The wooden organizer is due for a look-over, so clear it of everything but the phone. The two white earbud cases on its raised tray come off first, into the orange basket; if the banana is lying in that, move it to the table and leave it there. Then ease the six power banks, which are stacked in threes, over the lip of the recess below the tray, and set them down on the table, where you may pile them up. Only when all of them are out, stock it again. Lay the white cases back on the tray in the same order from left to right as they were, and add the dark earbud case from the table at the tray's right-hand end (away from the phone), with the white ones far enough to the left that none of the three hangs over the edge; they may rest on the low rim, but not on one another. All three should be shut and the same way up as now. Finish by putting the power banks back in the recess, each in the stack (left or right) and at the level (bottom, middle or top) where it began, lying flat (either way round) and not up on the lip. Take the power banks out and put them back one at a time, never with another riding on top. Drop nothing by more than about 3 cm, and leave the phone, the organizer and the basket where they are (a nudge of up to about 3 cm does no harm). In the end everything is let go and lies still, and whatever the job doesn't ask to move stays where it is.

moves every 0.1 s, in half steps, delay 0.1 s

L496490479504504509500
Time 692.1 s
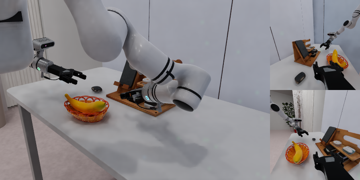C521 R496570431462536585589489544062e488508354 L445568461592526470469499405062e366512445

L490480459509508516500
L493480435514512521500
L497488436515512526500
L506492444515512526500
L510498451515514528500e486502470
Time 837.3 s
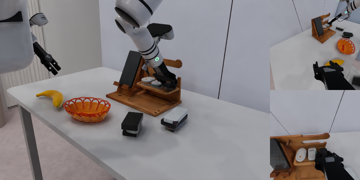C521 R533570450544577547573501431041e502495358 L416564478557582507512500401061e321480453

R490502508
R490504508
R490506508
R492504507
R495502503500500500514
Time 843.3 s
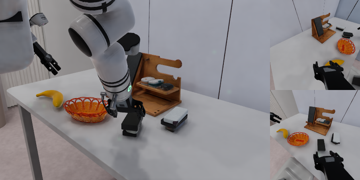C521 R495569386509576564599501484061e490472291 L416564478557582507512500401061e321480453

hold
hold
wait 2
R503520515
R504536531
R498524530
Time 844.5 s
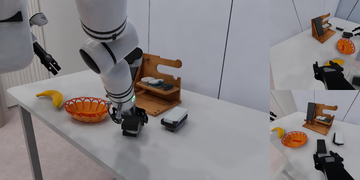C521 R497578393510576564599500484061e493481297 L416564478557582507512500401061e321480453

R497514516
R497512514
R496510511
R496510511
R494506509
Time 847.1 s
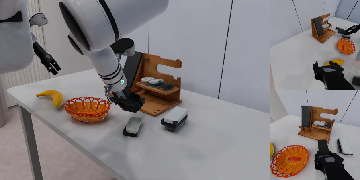C521 R496576416524577559593499464050e491500316 L416564478557582507512500401061e321480453

R485504579502520500490
R484506576502518500490
R482508574504518501490
R486510567502516500490
R484508556502512502490
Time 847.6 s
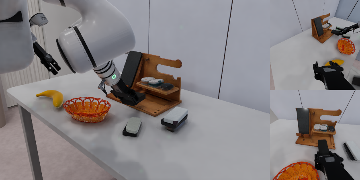C521 R495579433534577554585499447050e483512336 L416564478557582507512500401061e321480453

R488504547502510500490
R491504531502506500490e505496544
R493502525502506500490e514492540
R502502521
R500502518500504498490
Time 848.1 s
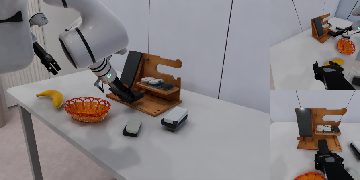C521 R493580441538577551580500441050e480513348 L416564478557582507512500401061e321480453

R496500520
R497502516500504500490e516488530
R499502514e522484533
R503500515498500498490
R504500511500504498490
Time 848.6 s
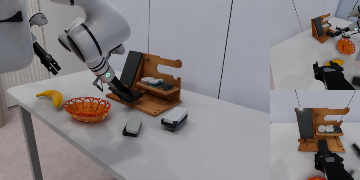C521 R492581445540577550579500438050e481512354 L416564478557582507512500401061e321480453

R498500508
R499498506e510492510
Re513492507
R504498499
R505500497
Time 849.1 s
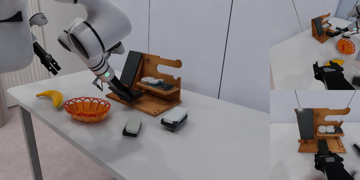C521 R492581447540577550578500437050e482511357 L416564478557582507512500401061e321480453

hold
hold
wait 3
R517508518
R530514533
R528510533
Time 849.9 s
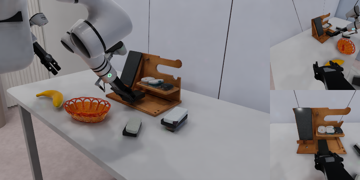C521 R496583449541577549577499436050e483510359 L416564478557582507512500401061e321480453

R514506530e518480530
R511506525e520478531
R518502522
R515504515
R510504512
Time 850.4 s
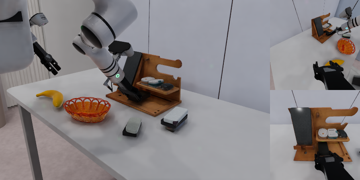C521 R500585454541577550577500437050e485506365 L416564478557582507512500401061e321480453

R506504511
R500506508e511486517
R495510505e511486517
R503508505
R504508501
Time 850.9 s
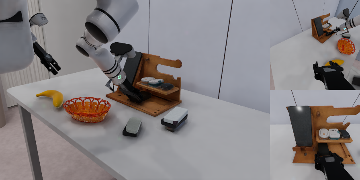C521 R501587456541577550577500437050e486504368 L416564478557582507512500401061e321480453

R498506500
R496502501500498500514
R496502501500498500513e505494505
R496502499500500500510e505494505
hold
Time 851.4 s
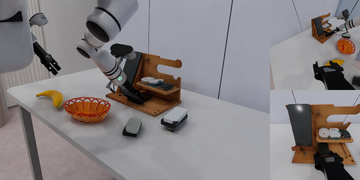C521 R501587456541576550578500437060e487504368 L416564478557582507512500401061e321480453

hold
hold
hold
hold
hold
hold
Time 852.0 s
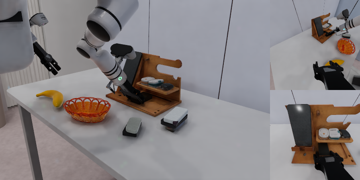C521 R501587456541576550578500437061e487504369 L416564478557582507512500401061e321480453

hold
R497494497
R493488492
R491480486
R492474478
R489462473e527486489
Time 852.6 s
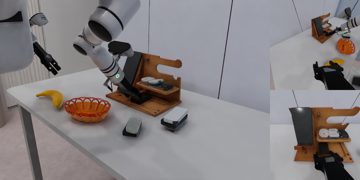C521 R499584455541576550578500437061e489503367 L416564478557582507512500401061e321480453

R490454469e531484488
R528440483
R561434493
R587430504500504498460
R585434514500504500460
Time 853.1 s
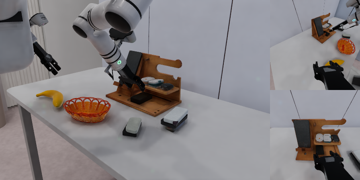C521 R505569451540577550578500437049e498497365 L416564478557582507512500401061e321480453

R573450532500502500460
R557466539500502498470e508478518
R541476537500502500482e500488518
R521488525
R516498522
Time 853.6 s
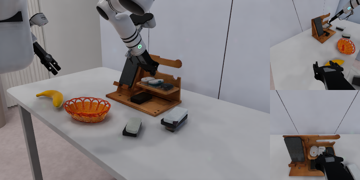C521 R519561458541577548576500435000e503490367 L416564478557582507512500401061e321480453

R518504520
R517506518
R511506517
R506502511
R501504506
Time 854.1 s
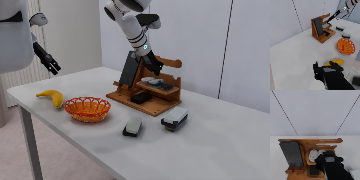C521 R523562461542577548576499435000e502489370 L416564478557582507512500401061e321480453

R499510504
R500512500
R501514496
R500514498
R502510498
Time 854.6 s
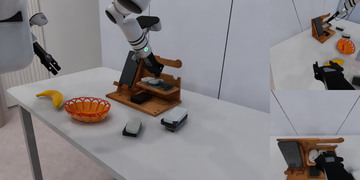C521 R524565462541577548576500435000e501490370 L416564478557582507512500401061e321480453

R500504500
hold
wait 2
R498504500
R498506500502500498500
R498508500
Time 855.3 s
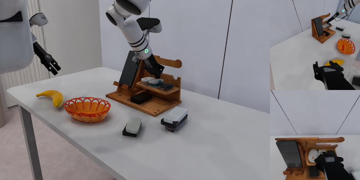C521 R524566461541577549576500435000e501490369 L416564478557582507512500401061e321480453

R498506500
R498504500
R500506500
R500506500
R500506500
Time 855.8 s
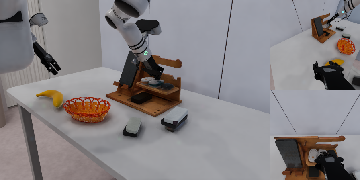C521 R524567461542576549576500435000e500491369 L416564478557582507512500401061e321480453

R500506500
R498506500
hold
hold
hold
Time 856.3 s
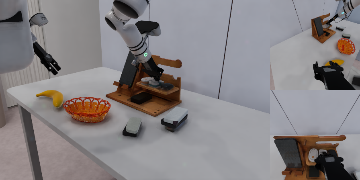C521 R523568461542576549576500435000e500492369 L416564478557582507512500401061e321480453

hold
R500502500
hold
R500502500
R500504498
R500504498
R500500500
hold
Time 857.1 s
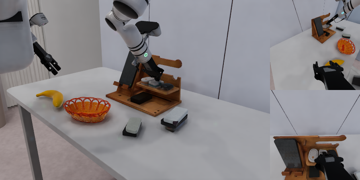C521 R524568462542576550576500435000e500492368 L416564478557582507512500401061e321480453

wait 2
R500484490
R500468480
R510472455500498498540
R514484433500498498540
R516494426500498498540
R515494428500498498533
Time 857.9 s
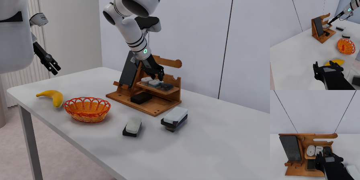C521 R522564451540576551578501438042e505491358 L416564478557582507512500401061e321480453

R514494423498498498520
R515494421498498498509
R514498423e505500419
R512502423500498500500e500500416
R508502422
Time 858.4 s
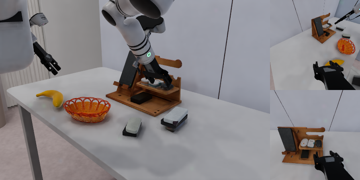C521 R523563434538576552580500440061e508490341 L416564478557582507512500401061e321480453

R512504423500498498500
R510508424
R508510422498498498500
R508510426498496500500
R508510432
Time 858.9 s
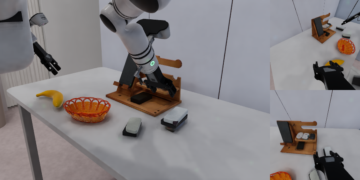C521 R523565414536577553582501443061e506487321 L416564478557582507512500401061e321480453

R508508442
R503508456
R504506470500498498500
R503504476
R503502476
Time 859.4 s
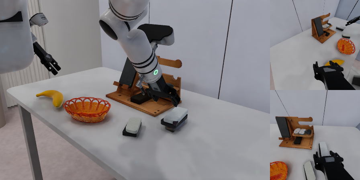C521 R524567404536576554583500444061e503484310 L416564478557582507512500401061e321480453

R503502478
R503502484
R503500486500498500500
R503500486
R505502485
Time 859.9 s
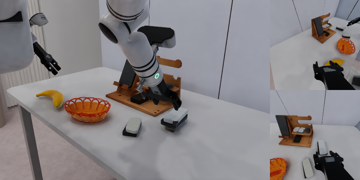C521 R524568400536577554583501444061e502482307 L416564478557582507512500401061e321480453

R503502486
R504500491
R503498497
R504496501
R504496501
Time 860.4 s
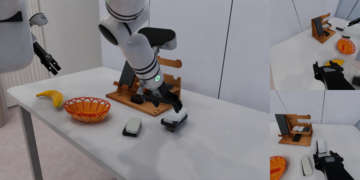C521 R524569398535577553583500444061e501481305 L416564478557582507512500401061e321480453

R504496501
R504496501
R502496502
R502498502
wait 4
R510518512
R517536524
R506528522
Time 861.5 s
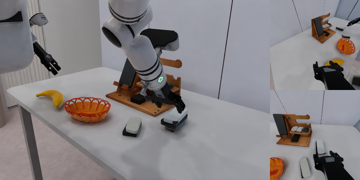C521 R527570399537576553583499444061e501482307 L416564478557582507512500401061e321480453

R501524523
R506528522
R504528521
R500520518
R499518514
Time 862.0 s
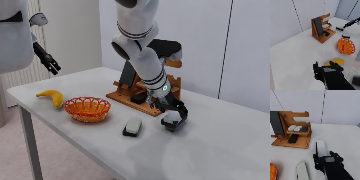C521 R530577404536576553583500444061e502487312 L416564478557582507512500401061e321480453

R497516512
R496514509
R498512510
R498512510
R496510507
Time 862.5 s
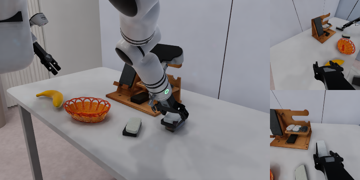C521 R531580406536576553583500444061e502489315 L416564478557582507512500401061e321480453

R495510505
R497510505
R495506505500500500470
R493504503500500500470
R496502501500500502481
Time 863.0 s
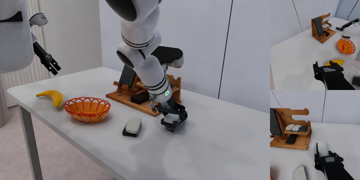C521 R531581408537576554583500444047e502490316 L416564478557582507512500401061e321480453

R496502499500500502485
R496502499500500500485
R496504499500500500485
R496502499
R496502499
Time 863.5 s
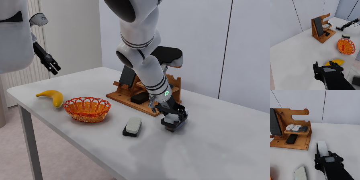C521 R531581408537576554583500444047e502491316 L416564478557582507512500401061e321480453

R496502499
R496502499
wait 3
R491480504
R484458507500502500490
R473460521500504498490
R459476530499508496490
R445484539500506498490
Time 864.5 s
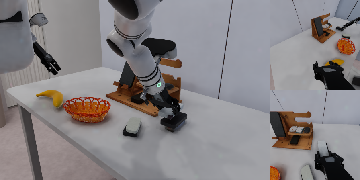C521 R526576409537577552581500441047e502491317 L416564478557582507512500401061e321480453

R444492549502506498490
R454498554502508498490
R451500557502506498490
R463504560502506498490
R472510555502506498490
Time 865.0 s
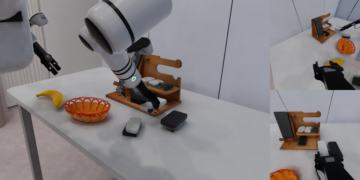C521 R512577420541577549577500436047e495503328 L416564478557582507512500401061e321480453

R479508549502504498490e466532546
R485504542502504498490e468526536
R492500529
R493500525
R499500522503502497490
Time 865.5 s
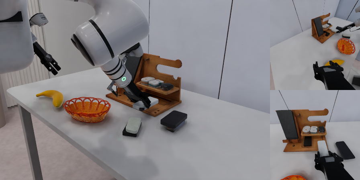C521 R507580429542577548575500434047e488509338 L416564478557582507512500401061e321480453

R500498520
R500498518500502498490
R501498516
R503496517
R503496515503502497490
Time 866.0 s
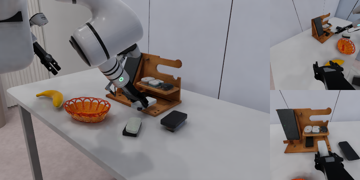C521 R505581432543577547574500433047e486511342 L416564478557582507512500401061e321480453

R503496513
R502496511e511492515
R505496507e516490514
R514492503
R514494501
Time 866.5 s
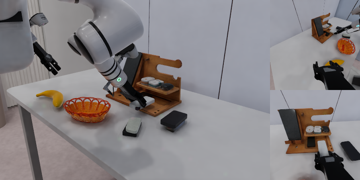C521 R504582434543577548574501432047e487510345 L416564478557582507512500401061e321480453

R510494502
R508494502
R508496502
R504496501
hold
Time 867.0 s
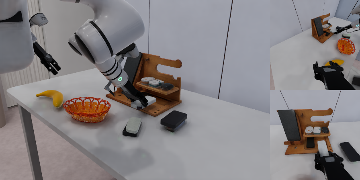C521 R505581434544576548574500432047e487510345 L416564478557582507512500401061e321480453

hold
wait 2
R517506516
R534510534
R536510542
R526510542
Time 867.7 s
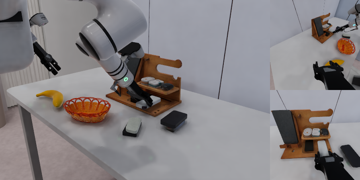C521 R510582438545576547573499432047e488509348 L416564478557582507512500401061e321480453

R517508534
R513506527
R510506522
R508504518
R505504515e510488521
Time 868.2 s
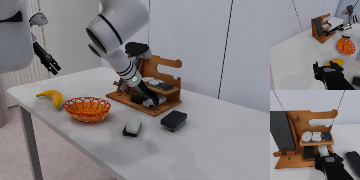C521 R517584445545576547573499432047e490507355 L416564478557582507512500401061e321480453

R503504513e512486519
R504500509
R503504505
R500512502
R496514501
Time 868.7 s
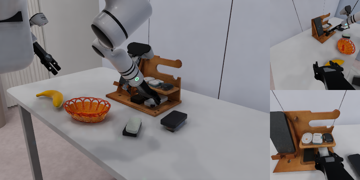C521 R518585447545576547573499432047e492505357 L416564478557582507512500401061e321480453

R493510503
R493506503
R496504501500500502514e505494507
R493502503500500502513e505494507
R500500502500500500510
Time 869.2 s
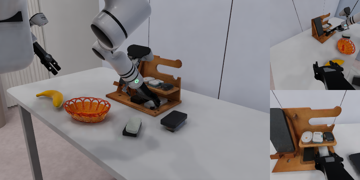C521 R517587447544576548573500432053e491505358 L416564478557582507512500401061e321480453

hold
R498504498
R496502499
R496502499
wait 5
R497494495
R493488492
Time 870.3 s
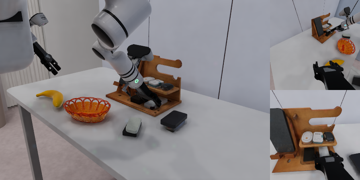C521 R517587447544576548573500432058e492505358 L416564478557582507512500401061e321480453

R493480486
R492474480
R484462468
R481456457498496498500
R484468441498488498500
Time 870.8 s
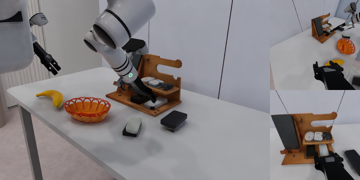C521 R511580443543576548574501433058e494505352 L416564478557582507512500401061e321480453

R493484429498482498500
R498492422498480498500
R507494450498490498500
R505494450498488498500
R490490443500480500500
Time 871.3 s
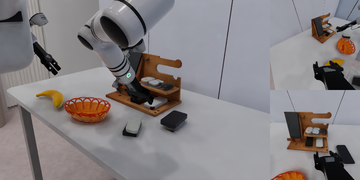C521 R507576428536576554583500444058e499501336 L416564478557582507512500401061e321480453

R494494423498478500500
R505496448498486498500
R501496447498486498500e501470439
R488490440500480498500e499458426
R490494424500478498500
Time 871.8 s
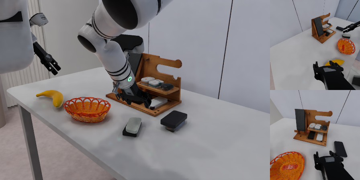C521 R502574413524576560592501461058e502491318 L416564478557582507512500401061e321480453

R499496447498486498500
R499496447498486498500
R491492447500480498500
R493496439497482497500
R494496450498486498500
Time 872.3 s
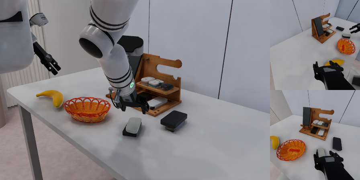C521 R499573401516576563597501475058e501481305 L416564478557582507512500401061e321480453

R497498467498490500500
R502498472498492500500
R499496477500492498500
R501498478500494498500
R500500480498494500500
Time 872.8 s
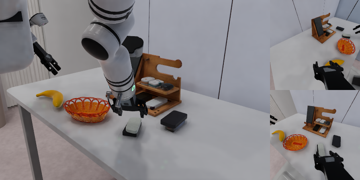C521 R497572393510576564599501483058e499475299 L416564478557582507512500401061e321480453

R503498484
R503498486500496498500
R499498485500494498500
R499500484
R503498488
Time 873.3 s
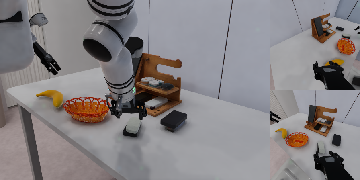C521 R496572390508577564599501487058e498473297 L416564478557582507512500401061e321480453

R505498495
R504498499
R504498501
R504498501
R504498501
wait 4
R504520517500498500500
R507536532
R498526528502498500500
